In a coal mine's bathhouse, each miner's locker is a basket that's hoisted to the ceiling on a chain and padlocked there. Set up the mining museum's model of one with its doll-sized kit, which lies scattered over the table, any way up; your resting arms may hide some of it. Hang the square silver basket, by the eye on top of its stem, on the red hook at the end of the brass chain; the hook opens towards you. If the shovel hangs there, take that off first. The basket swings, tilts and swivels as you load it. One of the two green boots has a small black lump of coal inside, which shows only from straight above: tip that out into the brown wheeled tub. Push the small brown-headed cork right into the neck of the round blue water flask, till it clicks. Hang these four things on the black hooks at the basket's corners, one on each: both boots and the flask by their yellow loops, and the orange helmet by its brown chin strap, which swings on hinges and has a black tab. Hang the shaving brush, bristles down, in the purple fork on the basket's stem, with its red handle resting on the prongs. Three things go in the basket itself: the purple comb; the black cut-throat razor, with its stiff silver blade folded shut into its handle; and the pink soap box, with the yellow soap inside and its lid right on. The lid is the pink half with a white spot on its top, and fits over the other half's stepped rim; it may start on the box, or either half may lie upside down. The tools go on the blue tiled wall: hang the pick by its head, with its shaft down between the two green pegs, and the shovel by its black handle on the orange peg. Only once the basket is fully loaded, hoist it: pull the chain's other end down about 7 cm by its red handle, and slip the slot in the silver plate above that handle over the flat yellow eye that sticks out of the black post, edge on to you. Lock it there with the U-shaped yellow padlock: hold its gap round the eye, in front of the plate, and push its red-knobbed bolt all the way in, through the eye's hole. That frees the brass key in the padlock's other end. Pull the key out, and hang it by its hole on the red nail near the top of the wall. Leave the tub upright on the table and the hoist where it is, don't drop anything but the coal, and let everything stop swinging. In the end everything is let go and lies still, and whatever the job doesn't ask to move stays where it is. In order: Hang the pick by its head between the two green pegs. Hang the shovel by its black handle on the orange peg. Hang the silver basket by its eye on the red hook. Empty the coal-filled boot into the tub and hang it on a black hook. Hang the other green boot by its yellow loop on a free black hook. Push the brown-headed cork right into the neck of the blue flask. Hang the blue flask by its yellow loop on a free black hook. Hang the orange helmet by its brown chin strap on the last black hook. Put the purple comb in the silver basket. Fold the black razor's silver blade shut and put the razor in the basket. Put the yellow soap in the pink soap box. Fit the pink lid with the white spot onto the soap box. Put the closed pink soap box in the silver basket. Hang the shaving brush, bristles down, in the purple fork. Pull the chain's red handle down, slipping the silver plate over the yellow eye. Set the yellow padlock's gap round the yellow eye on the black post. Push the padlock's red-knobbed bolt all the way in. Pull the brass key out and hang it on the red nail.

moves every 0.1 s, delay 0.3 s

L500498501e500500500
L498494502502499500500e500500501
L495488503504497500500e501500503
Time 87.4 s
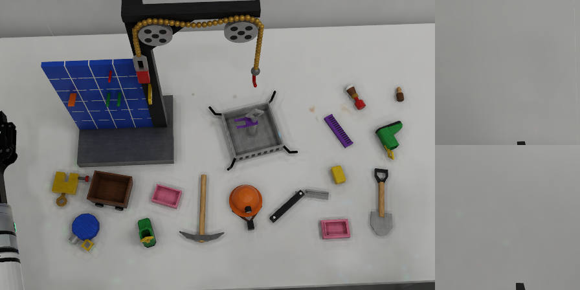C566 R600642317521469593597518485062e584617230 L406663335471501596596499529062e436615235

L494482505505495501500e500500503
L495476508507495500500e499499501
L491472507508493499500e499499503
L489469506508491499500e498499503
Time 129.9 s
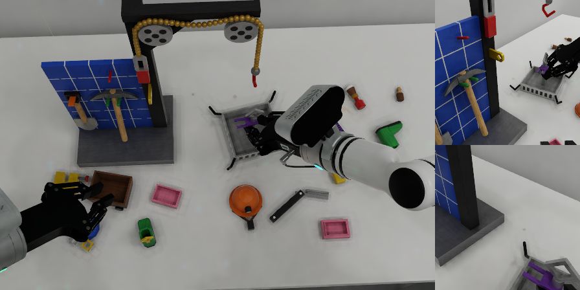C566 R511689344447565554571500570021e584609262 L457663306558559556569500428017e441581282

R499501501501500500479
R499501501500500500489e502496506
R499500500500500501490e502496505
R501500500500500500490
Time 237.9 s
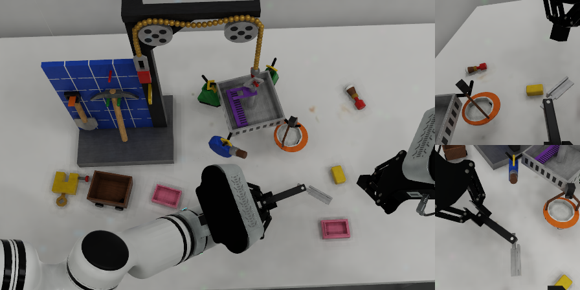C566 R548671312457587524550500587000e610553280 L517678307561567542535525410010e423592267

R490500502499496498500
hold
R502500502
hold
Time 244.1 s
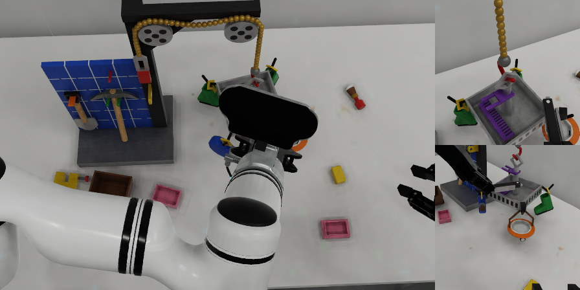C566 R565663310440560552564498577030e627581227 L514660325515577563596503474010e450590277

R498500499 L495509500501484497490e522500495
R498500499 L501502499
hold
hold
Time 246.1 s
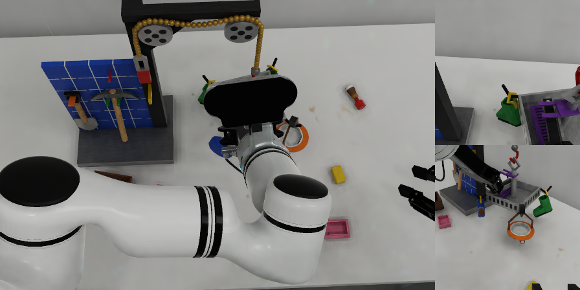C566 R564663310439559552565500576030e626583225 L506666336493574566599496514010e462589277

hold
hold
hold
hold
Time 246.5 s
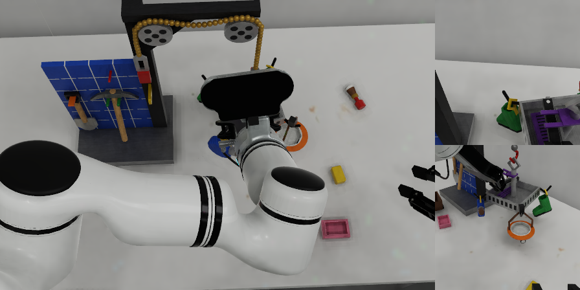C566 R564663310439559552565500576030e626583225 L506665339493574567599497514010e463587279

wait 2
L500502499498496498490
L500503499495492495490
L500505500497494496490
L500506501
L500508500e504496502
L499508500e504495502
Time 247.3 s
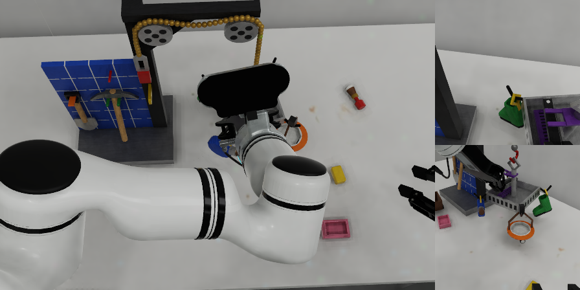C566 R564663310439559552565500576030e626583225 L505666339492576564597493521010e463587279

L500503501
hold
hold
hold
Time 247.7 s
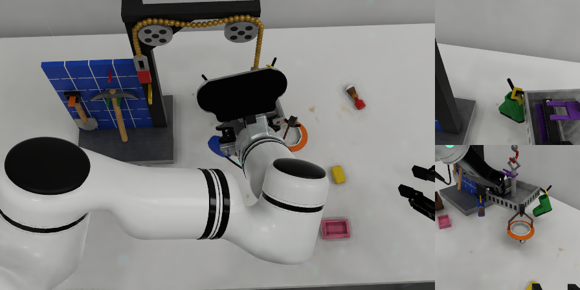C566 R564663310439559552565500576030e626583225 L506668338492576564598493521010e464586279

L499500500500500500514
L500500500500500500507
L500500500500500500505
hold
hold
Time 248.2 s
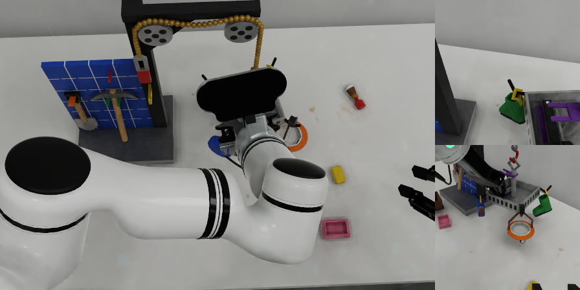C566 R564663310439559552565500576030e626583225 L505668338492576564598493521015e464586279

hold
L500493494
L501485487
L502481485
L502480486
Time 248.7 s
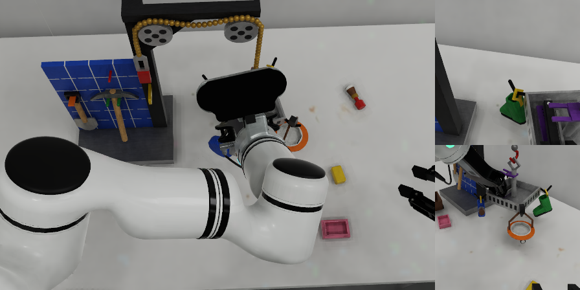C566 R564663310439559552565500576030e626583225 L505668338492576564597493521017e464586279

L501487492e501490505
L500495498e501492504
L499498501
hold
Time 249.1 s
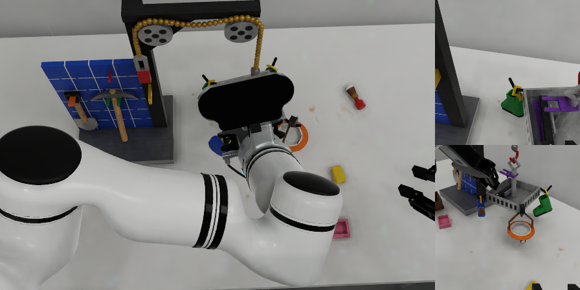C566 R564663310439559552565500576030e626583225 L506662332492576564597493521017e463584280

hold
hold
R495509500499506499500 L490501496500506500500
R491519501498512499500 L481501491500512500500
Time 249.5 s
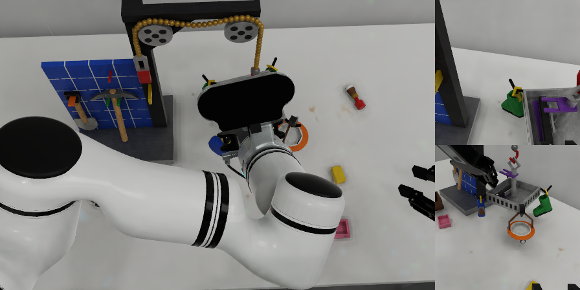C566 R564663310439559552565500576030e626584225 L506661332492576564597493521017e462582281

R485526500497516499500 L466502488500516499500
R485529503498519498500 L460501486502520499500
R483528504499519498500 L453502485503521499500
R483528505499520499500 L454501484504522499500
R482528505499520500500 L453500484505521499500
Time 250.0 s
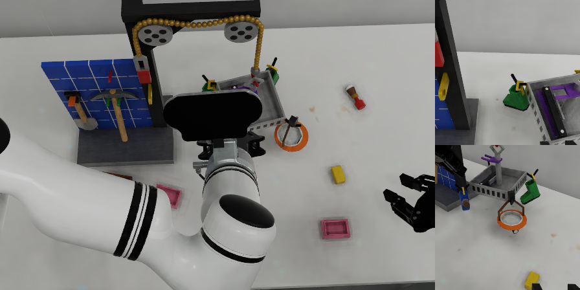C566 R561672310451563560578501563030e624588224 L499661327506576565600492500017e447580282

R481530503499520500500 L453500484505521499500
R482527502500518500500 L453501484507521500500
R482524500501516501500 L451502483508521500500
R489512500500509501500e475516497 L453504482508519500500
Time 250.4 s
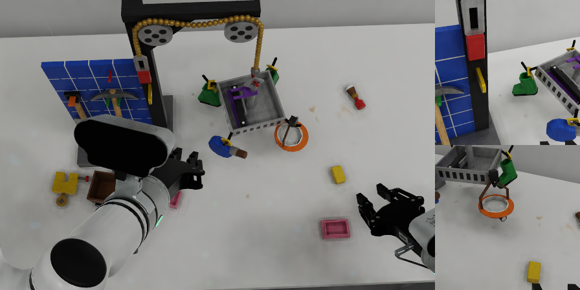C566 R556684311471565571592499539030e614599225 L484662319529572564594491467017e418573274

R494503500e495504505 L464506487505511502500
R501499502 L476503491505509501500e481503461
L479503491504510501500e487501470
L468510485505512504500
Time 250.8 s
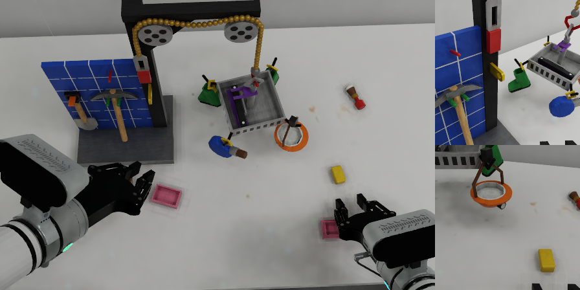C566 R550692311483565574598500522030e600610220 L469662312548564560582494443017e398568255

L469508484506513502500
L485499495507510501500
L497496502504504501500
L502498502
